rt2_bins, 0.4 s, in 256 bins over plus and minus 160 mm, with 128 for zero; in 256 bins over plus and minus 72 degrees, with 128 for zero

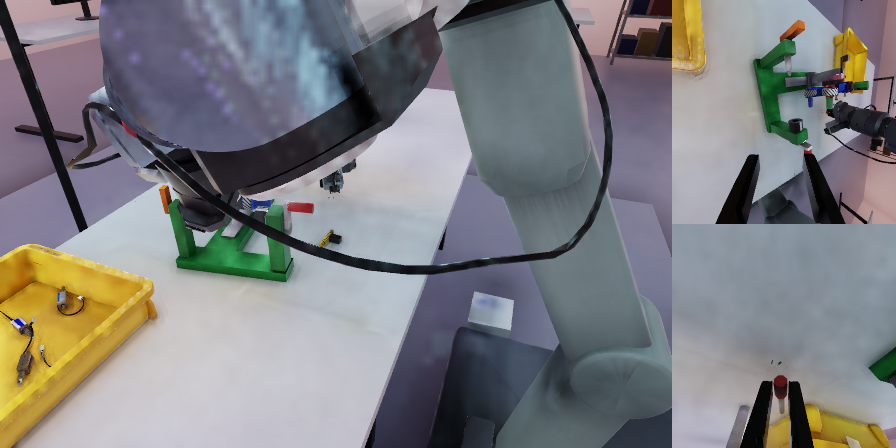R 301 -186 46, 12 -20 -97, 86 52 0, 13. L 285 215 208, 25 -56 -79, 1 -81 58, 43. Camera -87 676 538, 33 -77 -54, -92 -39 -1

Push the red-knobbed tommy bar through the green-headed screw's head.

0 128 126 132 131 129 122 255 131 120 130 127 130 134 10
